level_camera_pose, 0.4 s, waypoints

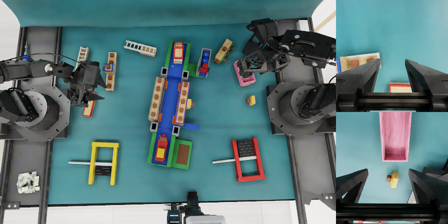R 294 692 283, -4 100 1, 98 3 20, 62. L -236 727 226, 49 87 -6, -15 1 -99, 37. Camera 800, 0 98 21, 100 0 0
R574673321496600501598503520062 L441682307549587494485501401037

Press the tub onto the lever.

R576679322500600500597500523062 L441682307550587494485501401037
